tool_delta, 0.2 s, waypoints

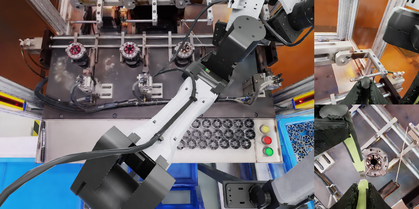R 273 425 294, -35 92 20, 67 10 74, 14. L 219 394 321, 48 22 85, 87 -24 -43, 10. Camera 636, -2 97 23, 100 2 0

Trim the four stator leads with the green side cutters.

R498498502502498500493 L494509500498498510490
